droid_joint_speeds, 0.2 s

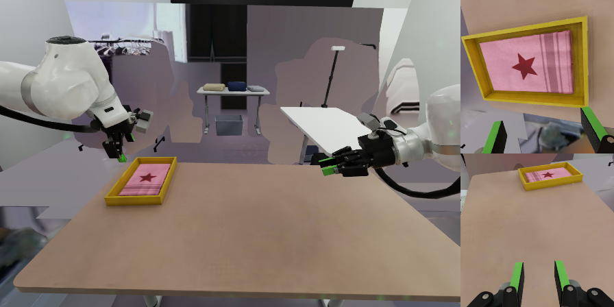R joints 69 -45 -65 -151 38 145 -101, 454 -239 202, 20 88 -43, 98 -22 0, 40. L joints -32 -17 30 -135 17 143 76, 554 398 204, 38 2 -93, -93 -4 -38, 87. Camera -45 64 498, 89 -2 -45, -2 -100 2

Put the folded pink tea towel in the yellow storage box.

done
